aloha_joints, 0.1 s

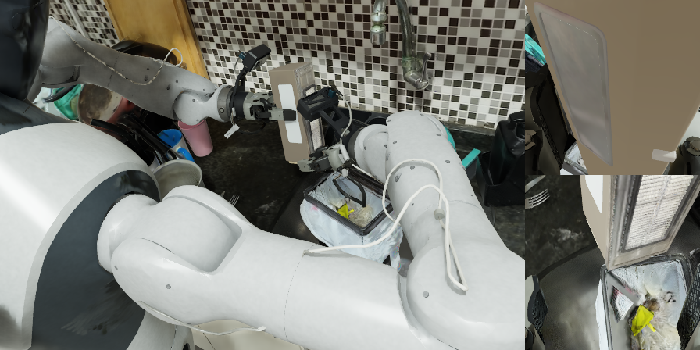R joints 94 -4 -99 -116 -6 -35 21, 387 -223 166, 35 77 -54, 88 -47 -9, 92. L joints 162 80 -136 -78 -16 -34 39, 449 -162 225, 7 -100 3, -95 -6 30, 63. Camera -171 -520 731, 57 46 -68, 45 -87 -21
[2.822, 1.402, -2.366, -1.353, -0.282, -0.588, 0.688, 0.52, 1.646, -0.066, -1.723, -2.021, -0.109, -0.618, 0.366, 0.76]

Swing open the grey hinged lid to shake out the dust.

[2.837, 1.470, -2.336, -1.265, -0.200, -0.624, 0.749, 0.19, 1.652, 0.074, -1.686, -1.968, -0.167, -0.683, 0.448, 0.73]
